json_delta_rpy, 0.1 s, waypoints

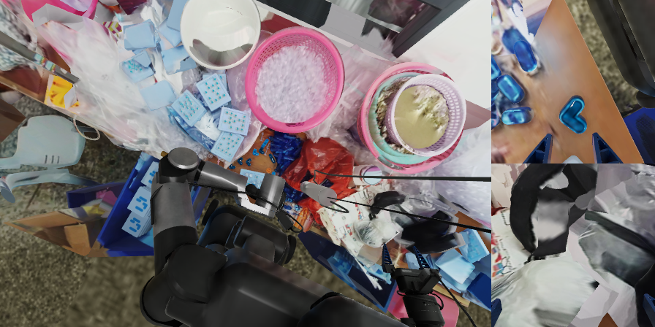R 236 -427 153, 76 27 -60, 35 -94 2, 101. L 180 54 60, -10 -22 -97, -90 43 -1, 27. Camera 228 191 993, 6 3 -100, 43 -90 0

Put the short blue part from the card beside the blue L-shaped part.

{"left": {"position": {"x": 2.7, "y": 13.6, "z": -3.0}, "rotation": {"roll": 1.3, "pitch": -0.8, "yaw": -12.7}}}
